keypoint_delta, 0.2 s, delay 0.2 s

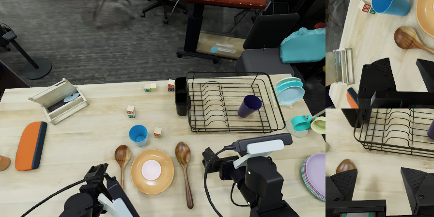R 200 588 167, -13 59 80, 99 0 17, 81. L -172 631 89, 16 61 78, 36 70 -62, 49. Camera 777, 0 88 47, 100 0 0

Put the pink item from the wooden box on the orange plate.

R500500500504500501496500499 L469472502509492510458497503
